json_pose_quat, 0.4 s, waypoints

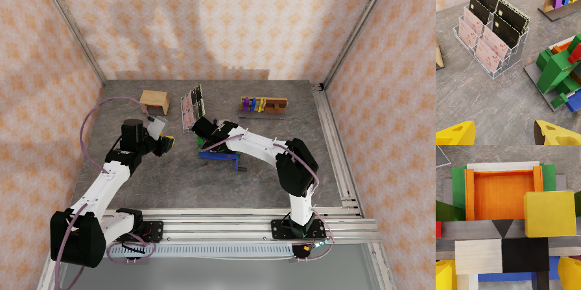R 315 -14 111, 46 -6 -89, -12 -99 1, 75. L 318 198 177, 69 -43 -58, -53 -85 -1, 44. Camera -164 10 953, 49 -1 -87, -1 -100 1
{"right": {"position": [0.315, -0.014, 0.111], "rotation": [0.017, 0.970, -0.056, 0.238], "gripper": 0.075}, "left": {"position": [0.318, 0.198, 0.177], "rotation": [0.124, 0.854, -0.245, 0.443], "gripper": 0.044}}

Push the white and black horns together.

{"right": {"position": [0.301, -0.013, 0.146], "rotation": [0.031, 0.950, -0.069, 0.304], "gripper": 0.076}}
